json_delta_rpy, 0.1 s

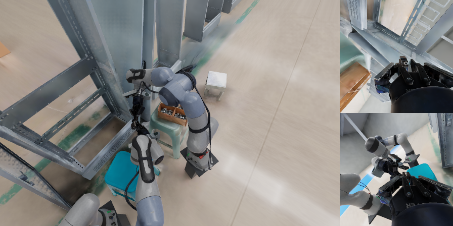R 372 -115 253, -79 59 -18, 58 62 -53, 11. L 355 -102 250, 98 -5 -21, 20 51 84, 38. Camera -227 20 1208, 44 -31 -84, -58 -82 0

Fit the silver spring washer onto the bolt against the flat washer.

{"right": {"grip": 0.00}, "left": {"grip": 0.39}}
